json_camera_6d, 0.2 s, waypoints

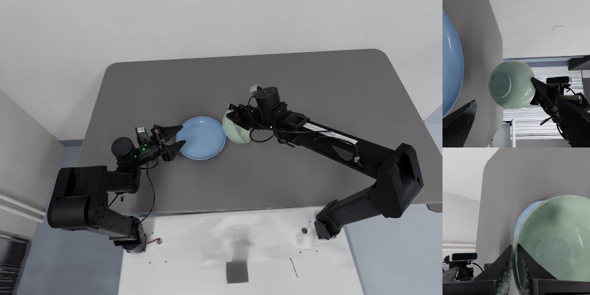R 27 -101 798, -68 -17 71, 65 31 70, 5. L -131 -41 806, 83 -48 27, 1 -49 -87, 84. Camera 843, -2 -48 -88
{"right": {"position": [0.027, -0.101, 0.798], "rotation": [0.340, -0.935, 0.101, 0.648, 0.311, 0.695], "gripper": 0.005}, "left": {"position": [-0.131, -0.041, 0.806], "rotation": [-0.555, -0.729, 0.401, 0.007, -0.486, -0.874], "gripper": 0.084}}

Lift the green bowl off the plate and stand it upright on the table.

{"right": {"position": [0.039, -0.074, 0.827], "rotation": [0.097, -0.994, -0.057, 0.931, 0.070, 0.359], "gripper": 0.000}, "left": {"position": [-0.158, -0.034, 0.793], "rotation": [-0.590, -0.748, 0.303, 0.115, -0.449, -0.886], "gripper": 0.086}}
